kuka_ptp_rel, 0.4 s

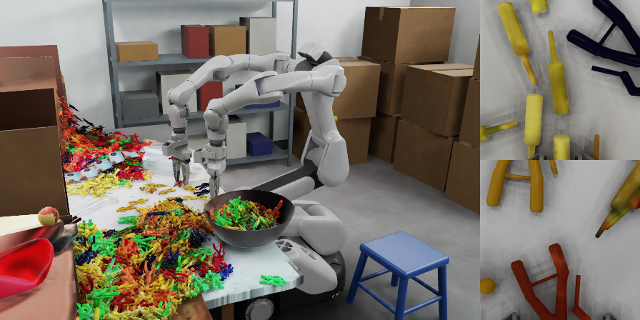R joints 27 -20 -128 -58 116 -65 0, 556 -186 16, 0 1 -100, 50 -87 -1, 50. L joints -27 19 122 -85 -141 52 35, 463 38 17, 3 -3 -100, -61 -79 0, 16. Camera 975 1743 833, -33 -88 -34, -94 35 0

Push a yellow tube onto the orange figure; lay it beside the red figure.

R: PTP_REL {A1 -0.03, A2 0.05, A3 0.05, A4 -0.08, A5 0.85, A6 -0.01, A7 -1.06}
R: GRIP(31.9)
L: GRIP(0.0)
